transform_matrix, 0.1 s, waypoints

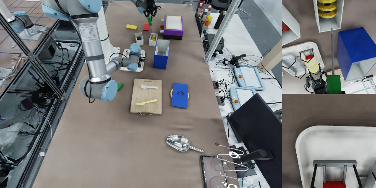R 323 -97 43, 1 49 -87, -100 3 0, 58. L 416 236 263, 3 -81 -59, 96 -14 24, 26. Camera 419 -1121 994, -3 57 -82, 100 7 1
right matrix: -0.023 -1.000 0.011 0.323 -0.869 0.026 0.494 -0.097 -0.494 0.002 -0.869 0.043; gripper: 0.058
left matrix: 0.278 0.960 0.031 0.416 0.571 -0.140 -0.809 0.236 -0.772 0.243 -0.587 0.263; gripper: 0.026

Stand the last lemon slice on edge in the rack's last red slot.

right matrix: -0.026 -1.000 0.015 0.324 -0.867 0.030 0.498 -0.096 -0.498 0.000 -0.867 0.040; gripper: 0.018
left matrix: 0.281 0.959 0.027 0.416 0.568 -0.144 -0.810 0.236 -0.774 0.243 -0.585 0.263; gripper: 0.000
